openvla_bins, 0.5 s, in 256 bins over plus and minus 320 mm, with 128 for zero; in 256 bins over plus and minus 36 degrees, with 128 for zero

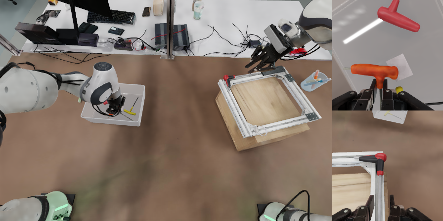R 398 -201 734, -52 43 74, -19 -90 38, 30. L -284 6 919, -8 54 84, 53 -69 49, 13. Camera 864, 0 -43 -90

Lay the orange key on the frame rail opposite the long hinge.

83 142 113 127 139 137 89 153 108 87 124 117 86 1
